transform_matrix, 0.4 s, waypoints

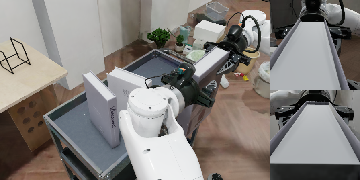R 440 10 289, -6 98 -17, 100 6 0, 42. L 433 72 291, 4 -98 -17, -100 -4 0, 60. Camera 219 536 678, 53 -52 -67, -69 -72 0
right matrix: -0.005 0.998 -0.055 0.440 0.170 0.055 0.984 0.010 0.985 -0.004 -0.170 0.289; gripper: 0.042
left matrix: 0.005 -0.999 0.039 0.433 -0.172 -0.039 -0.984 0.072 0.985 -0.001 -0.172 0.291; gripper: 0.060

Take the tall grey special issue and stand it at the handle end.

right matrix: -0.005 0.999 -0.048 0.441 0.177 0.048 0.983 -0.007 0.984 -0.003 -0.177 0.290; gripper: 0.000
left matrix: 0.011 -0.999 0.046 0.433 -0.174 -0.047 -0.984 0.085 0.985 0.003 -0.175 0.290; gripper: 0.061
